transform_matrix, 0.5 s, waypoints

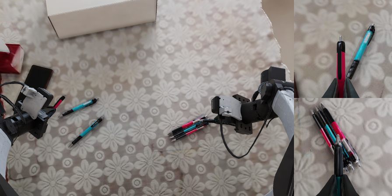R 296 -222 67, 8 62 -78, 98 -18 -4, 8. L 394 266 72, 48 -51 -72, -69 -72 5, 9. Camera 99 18 951, 32 -4 -95, -14 -99 0
right matrix: 0.171 0.982 0.082 0.296 0.764 -0.185 0.619 -0.222 0.623 -0.043 -0.781 0.067; gripper: 0.008
left matrix: 0.542 -0.691 0.478 0.394 -0.470 -0.721 -0.509 0.266 0.697 0.052 -0.716 0.072; gripper: 0.009

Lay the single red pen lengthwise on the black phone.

right matrix: 0.368 0.883 0.292 0.331 0.690 -0.470 0.550 -0.276 0.623 0.000 -0.782 0.058; gripper: 0.000
left matrix: 0.634 -0.484 0.603 0.464 -0.344 -0.875 -0.340 0.329 0.693 0.008 -0.721 0.074; gripper: 0.000
